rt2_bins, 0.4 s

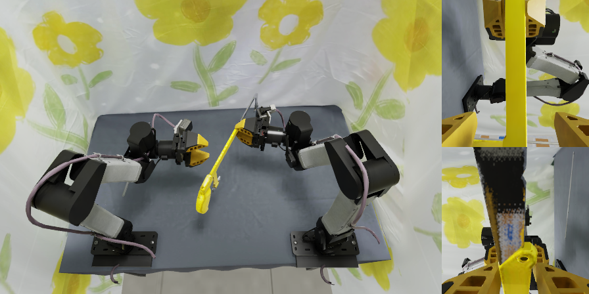R 310 -51 183, 20 98 -1, -6 1 -100, 25. L 236 54 190, 0 -100 -2, 5 -2 100, 59. Camera -146 -14 872, 50 2 -87, 0 -100 -2

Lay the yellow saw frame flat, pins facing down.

0 128 128 128 128 128 128 255 129 112 127 123 129 129 92
